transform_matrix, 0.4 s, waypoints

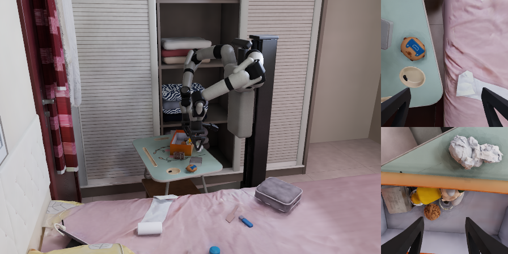R 257 -141 97, -8 3 -100, 40 92 0, 45. L 356 238 183, 1 0 -100, 14 99 0, 79. Camera 927 1695 851, -33 -88 -34, -94 35 0
right matrix: -0.915 0.396 -0.082 0.257 0.395 0.918 0.033 -0.141 0.089 -0.002 -0.996 0.097; gripper: 0.045
left matrix: -0.989 0.145 0.007 0.356 0.145 0.989 0.000 0.238 -0.007 0.001 -1.000 0.183; gripper: 0.079

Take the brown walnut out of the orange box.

right matrix: -0.896 0.387 -0.216 0.284 0.374 0.922 0.099 -0.179 0.238 0.008 -0.971 0.064
left matrix: -0.990 0.143 0.008 0.356 0.143 0.990 0.000 0.238 -0.008 0.001 -1.000 0.183; gripper: 0.080
